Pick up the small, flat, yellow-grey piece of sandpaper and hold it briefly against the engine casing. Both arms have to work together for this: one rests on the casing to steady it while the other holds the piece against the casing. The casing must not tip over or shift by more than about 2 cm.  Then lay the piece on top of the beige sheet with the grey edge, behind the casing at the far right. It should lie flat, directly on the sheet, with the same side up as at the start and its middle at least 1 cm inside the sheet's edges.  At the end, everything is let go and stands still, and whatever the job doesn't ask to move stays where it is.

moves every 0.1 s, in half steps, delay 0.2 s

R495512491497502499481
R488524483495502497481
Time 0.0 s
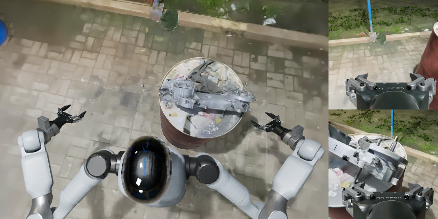C573 R637749320461559571589504546102e613719195 L377749331534558574591497460102e378715189

R462540473492504496468
R439550469490506495478e461474445
R402552477485506494472e455466441
R379552485482504491482
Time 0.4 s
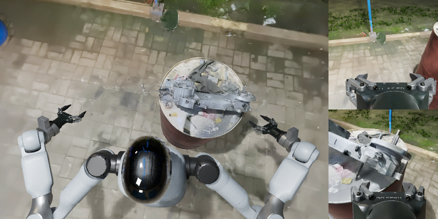C573 R632756316466563570591503541068e608719190 L377749331534558574591497460102e378715189

R360544495484502490489
R361542499485504492500
R373540506487502494500e493466484
R389538509489500493500e514442498
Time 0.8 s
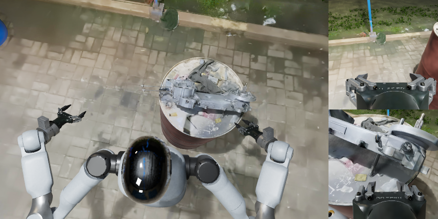C573 R609766314475573563594502535051e602714182 L377749331534558574591497460102e378715189

R423546502487500494500
R446546503488500496500
R472534505493500498500e533452523
R482524502495498497500
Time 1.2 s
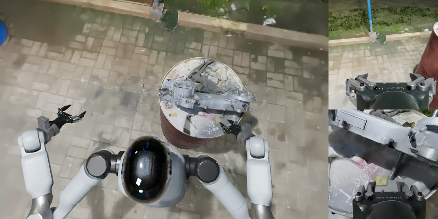C573 R594774317480578559595500533051e603708182 L377749331534558574591497460102e378715189

R493514498
R493504498e506488506
Re505488503
hold
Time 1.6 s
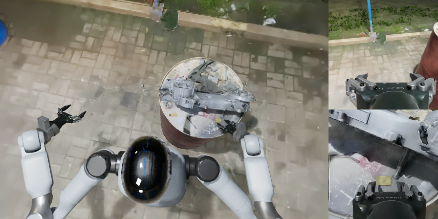C573 R592777317480579557594500533051e607703185 L377749331534558574591497460102e378715189

hold
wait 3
R495502504
R491506505
R490508503499500503500e514472512
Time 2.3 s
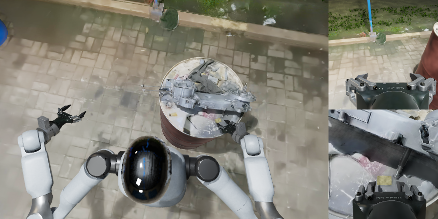C573 R592777317480579557594499533051e608701185 L377749331534558574591497460102e378715189

R492508502e515466514
R497514499
R497512499
R499510498
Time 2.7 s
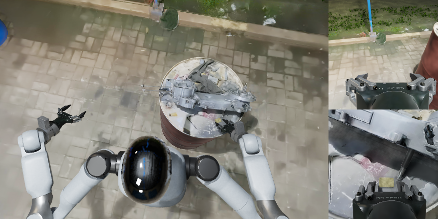C573 R590778318480579557594500533051e609698187 L377749331534558574591497460102e378715189

R500510500
R502510499e506488506
R504510499e506488506
R503508497
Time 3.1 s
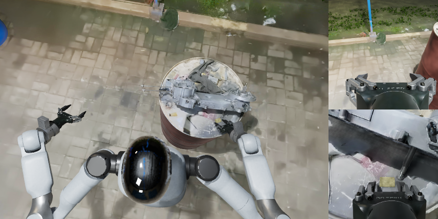C573 R589780318479579557594500533051e610698188 L377749331534558574591497460102e378715189

R504506499
R501508497
R504508499
R504508499
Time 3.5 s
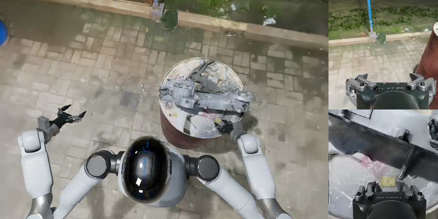C573 R590781318479579557594500533051e611697188 L377749331534558574591497460102e378715189

R504506499
R501506497
R502506499
R502508499
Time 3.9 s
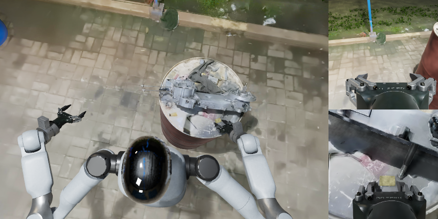C573 R590782318479579557594500533051e611697189 L377749331534558574591497460102e378715189

R504508499
R503508497
R500500500
R500500500500500500500
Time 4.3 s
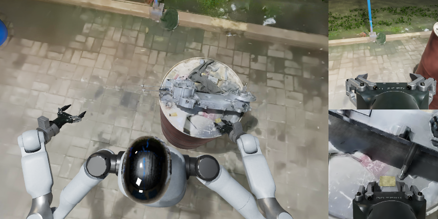C573 R589782318479579558594500534051e611697189 L377749331534558574591497460102e378715189

hold
hold
hold
R501504497
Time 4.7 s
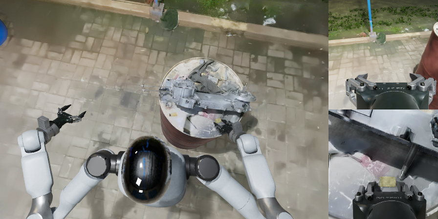C573 R589782319479579558594500534051e611697189 L377749331534558574591497460102e378715189

R502502499500500500475
R502502499500500500475
R504502499500500500482
R504504499500502500489
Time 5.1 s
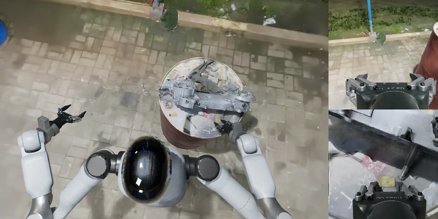C573 R589782318479579558594500534038e611697189 L377749331534558574591497460102e378715189

R504504499497502499489
R504504499497500499489
R503502497
R503502497
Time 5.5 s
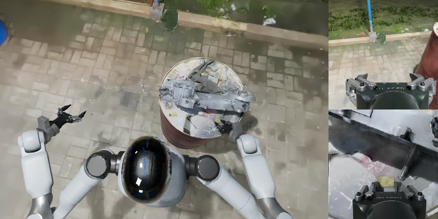C573 R589782319479579558594500534038e611697189 L377749331534558574591497460102e378715189

R503504497
R503504497
R503502497
R503502497
R503504497
R504504499
R504502499
R504502499
R503498495 L514498510502502499488
R504492492499498498490 L527496518501506497488
R503478491499494498490 L554492537503512495478e464466526
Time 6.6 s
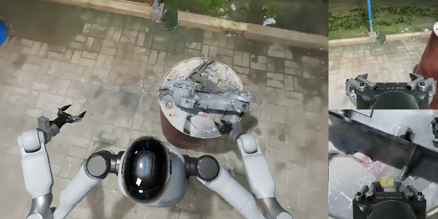C573 R589782318479579557594500534038e611696189 L377749331534557574591498460099e376714190

R503468489501492497490 L569490551504514492484e453456536
R504458488501490496490 L593492560502518493478
R503452489501488496490 L607486570504520492485
R502448493503488495490 L617480573506522492478e436472586
